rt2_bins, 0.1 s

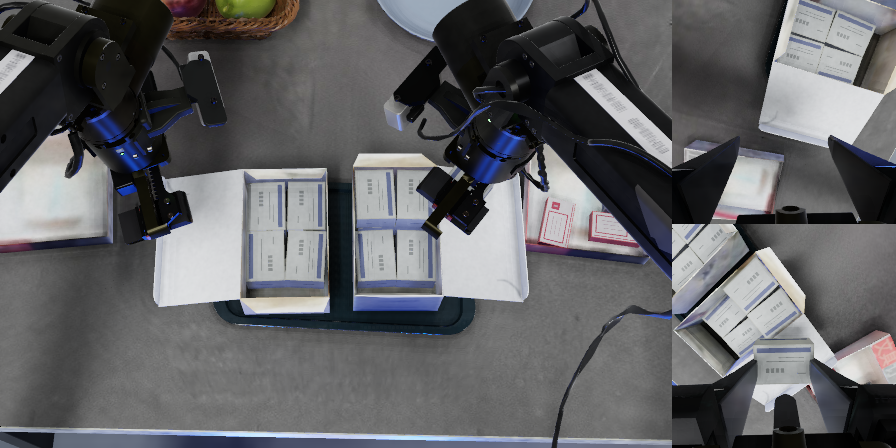R 339 -130 114, 8 9 -99, 79 -62 0, 48. L 345 162 108, 3 -12 -99, -95 -30 1, 87. Camera 2 -6 858, 37 0 -93, 1 -100 0

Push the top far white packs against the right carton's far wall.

0 121 142 126 128 128 157 147 130 151 129 127 128 136 0
